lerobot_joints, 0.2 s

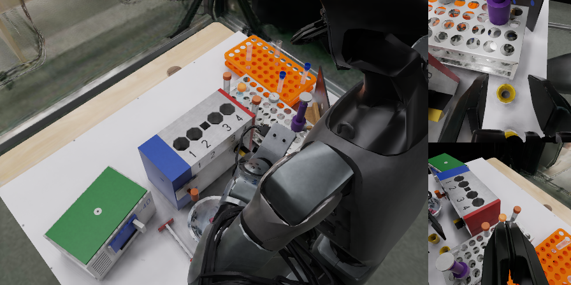R joints 1 -61 -21 -23 48 26 55, 252 -169 259, 50 76 -41, 83 -56 -2, 0. L joints -19 45 -54 -34 -18 36 -15, 137 -32 90, 15 -78 -61, -98 -20 0, 41. Camera -75 345 773, 41 -36 -84, -66 -75 0
{"right_j1.pos": 0.7, "right_j2.pos": -61.2, "right_j3.pos": -21.5, "right_j4.pos": -23.1, "right_j5.pos": 47.7, "right_j6.pos": 26.0, "right_j7.pos": 55.3, "right_grip.pos": 0, "left_j1.pos": -18.7, "left_j2.pos": 45.1, "left_j3.pos": -54.3, "left_j4.pos": -33.7, "left_j5.pos": -17.7, "left_j6.pos": 35.5, "left_j7.pos": -14.9, "left_grip.pos": 50}

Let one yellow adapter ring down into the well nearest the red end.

{"right_j1.pos": 0.7, "right_j2.pos": -61.2, "right_j3.pos": -21.5, "right_j4.pos": -23.1, "right_j5.pos": 47.7, "right_j6.pos": 26.0, "right_j7.pos": 55.3, "right_grip.pos": 0, "left_j1.pos": -16.7, "left_j2.pos": 47.1, "left_j3.pos": -55.2, "left_j4.pos": -30.8, "left_j5.pos": -15.8, "left_j6.pos": 31.2, "left_j7.pos": -15.3, "left_grip.pos": 51}
